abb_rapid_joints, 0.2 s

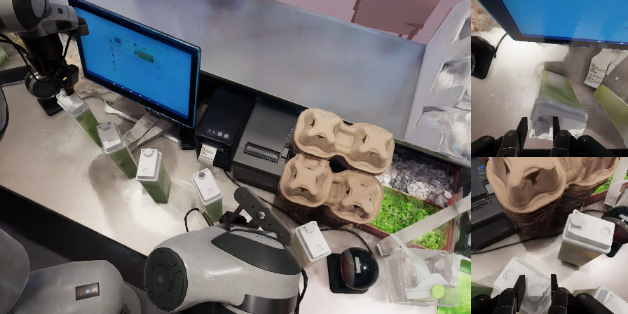R joints 109 -13 -42 -145 -49 123 123, 275 45 216, 47 -21 -86, -41 -91 0, 34. L joints 37 12 0 -113 7 117 33, 423 663 214, -19 0 -98, 0 -100 0, 34. Camera 105 27 906, 41 18 -89, 41 -91 0
T_ROB_R: MoveAbsJ [108.7,-12.7,-42.1,-144.7,-48.7,122.7,122.8], vmax, fine, tool0;
T_ROB_R: g_MoveTo 34.2;
T_ROB_L: MoveAbsJ [37.2,12.5,0.1,-113.5,7.3,116.8,33.1], vmax, fine, tool0;
T_ROB_L: g_MoveTo 34.2;

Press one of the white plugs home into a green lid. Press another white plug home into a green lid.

T_ROB_R: MoveAbsJ [108.9,-13.3,-42.1,-144.9,-48.8,122.5,122.9], vmax, fine, tool0;
T_ROB_R: g_MoveTo 34.3;
T_ROB_L: MoveAbsJ [37.2,12.4,0.2,-113.3,7.3,116.5,33.2], vmax, fine, tool0;
T_ROB_L: g_MoveTo 33.9;
